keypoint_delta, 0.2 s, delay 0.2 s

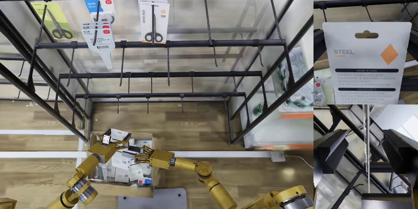R -158 1310 248, -94 22 25, -33 -70 -63, 44. L -186 1264 326, 32 70 64, 94 -19 -27, 87. Camera 1909, -1 94 35, 100 1 0

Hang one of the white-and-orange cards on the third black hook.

R500500500502503503498497497 L470455505485464541509445538
